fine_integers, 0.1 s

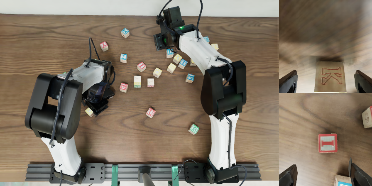R 559 -85 75, 49 15 -86, 30 -95 0, 59. L 249 227 21, -33 33 -88, -69 -73 -2, 65. Camera 62 34 787, 32 -2 -95, 0 -100 2
55897,-8544,7521,-29215,-4520,-8016,5857,24878,22729,2101,-26700,10591,6611,6523

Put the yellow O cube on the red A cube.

55818,-8546,6731,-29201,-4619,-7816,5912,24640,22686,1790,-26405,10973,7072,6479
